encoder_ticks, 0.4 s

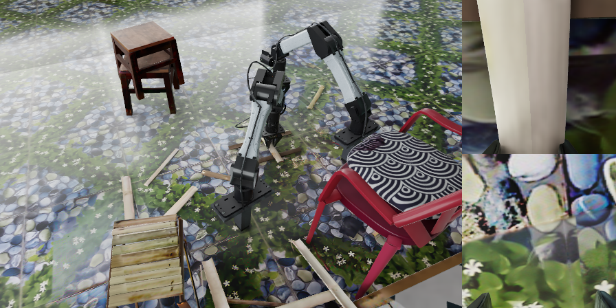R joints 6 136 99 -54 0 28, 435 -248 120, -2 -1 -100, -38 -93 1, 53. L joints -54 146 95 -41 1 -38, 252 -59 29, -4 2 -100, -28 -96 -1, 28. Camera -552 726 1049, 59 -41 -70, -58 -81 -1
2111,3594,3174,1435,2051,2364,53,1438,3711,3130,1578,2061,1619,28

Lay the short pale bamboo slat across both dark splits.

2111,3594,3174,1435,2051,2364,53,1440,3729,3142,1597,2047,1612,41
